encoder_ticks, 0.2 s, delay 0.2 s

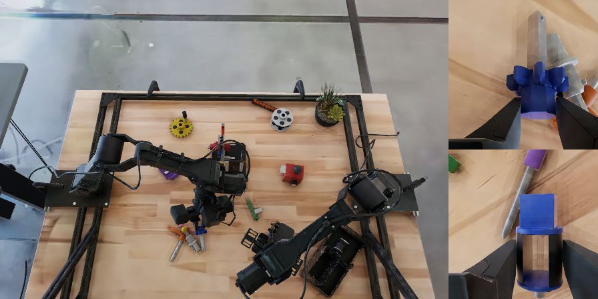R joints 34 129 98 -70 15 156, -181 -115 38, 30 -1 -95, -48 -86 -14, 27. L joints -3 124 86 -59 36 64, -123 94 44, -58 14 -80, -31 88 37, 20. Camera -300 14 1030, 41 1 -91, 1 -100 0
2439,3511,3168,1249,2215,3821,27,2011,3454,3028,1372,2456,2772,20

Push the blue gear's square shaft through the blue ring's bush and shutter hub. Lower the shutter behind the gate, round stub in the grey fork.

2439,3490,3207,1192,2215,3821,0,2012,3428,3061,1314,2456,2773,0
